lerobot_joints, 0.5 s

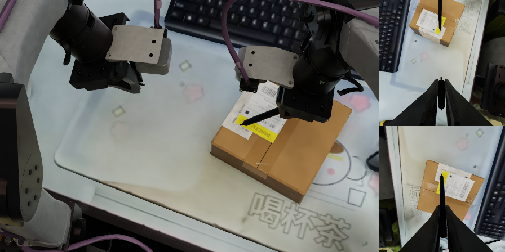R joints 32 109 92 -70 -12 -64, 294 -4 128, -7 20 -98, 99 12 -5, 9. L joints 14 84 65 -74 28 93, 248 212 154, 8 -46 -88, -98 -20 2, 13. Camera -107 -2 881, 40 15 -91, 34 -94 0
{"right_j1.pos": 32.2, "right_j2.pos": 109.1, "right_j3.pos": 91.5, "right_j4.pos": -69.5, "right_j5.pos": -11.9, "right_j6.pos": -64.2, "right_grip.pos": 10, "left_j1.pos": 14.4, "left_j2.pos": 84.3, "left_j3.pos": 65.5, "left_j4.pos": -73.8, "left_j5.pos": 27.8, "left_j6.pos": 93.2, "left_grip.pos": 14}

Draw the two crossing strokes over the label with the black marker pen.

{"right_j1.pos": 32.2, "right_j2.pos": 107.4, "right_j3.pos": 90.9, "right_j4.pos": -67.8, "right_j5.pos": -12.9, "right_j6.pos": -64.1, "right_grip.pos": 0, "left_j1.pos": 14.4, "left_j2.pos": 84.3, "left_j3.pos": 65.5, "left_j4.pos": -73.8, "left_j5.pos": 27.8, "left_j6.pos": 93.2, "left_grip.pos": 0}
